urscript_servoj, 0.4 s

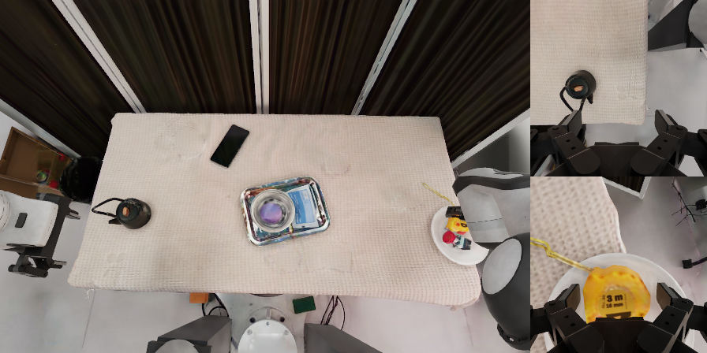R joints -9 29 -21 -130 50 164 -102, 461 -564 31, 20 -6 -98, -28 -96 0, 85. L joints 12 -42 19 -152 13 111 65, 279 436 318, 0 0 -100, -100 -2 0, 85. Camera 217 30 897, 37 3 -93, 8 -100 0
servoj([-0.1570, 0.5048, -0.3658, -2.2691, 0.8699, 2.8652, -1.7883]) # right
rq_move(0) # right
servoj([0.2084, -0.7304, 0.3342, -2.6556, 0.2333, 1.9403, 1.1423]) # left
rq_move(0) # left

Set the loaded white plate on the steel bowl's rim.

servoj([-0.1117, 0.4032, -0.4544, -2.3076, 0.7532, 2.7543, -1.7138]) # right
